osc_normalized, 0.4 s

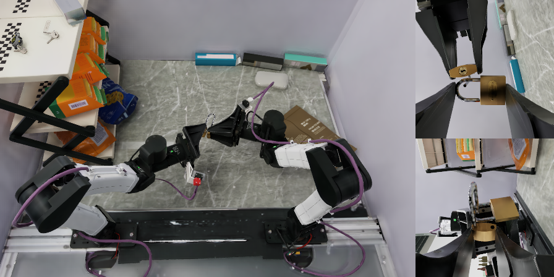R 271 -38 199, 31 95 -4, -2 -3 -100, 29. L 269 -2 187, 43 -89 -13, 7 17 -98, 63. Camera -202 26 943, 51 -5 -86, -3 -100 4

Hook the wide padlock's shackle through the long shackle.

[0.000, 0.000, 0.000, 0.000, 0.000, 0.000, 1.00, 0.057, -0.046, -0.023, -0.056, 0.022, -0.005, -0.37]
